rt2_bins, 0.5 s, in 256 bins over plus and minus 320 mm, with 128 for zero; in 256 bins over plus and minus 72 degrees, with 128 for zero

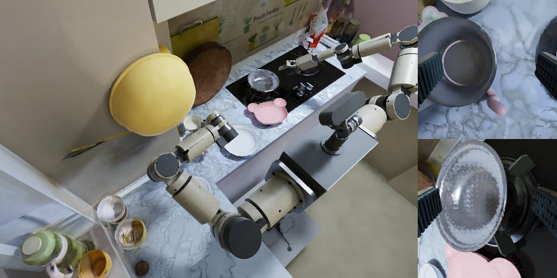R 513 -415 153, 62 39 -68, -25 -72 -64, 75. L 446 209 124, 35 -11 -93, -52 -85 -10, 75. Camera -67 571 1070, 43 -33 -84, -61 -79 0

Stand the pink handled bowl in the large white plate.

0 128 128 128 128 128 128 1 128 127 124 128 128 128 138
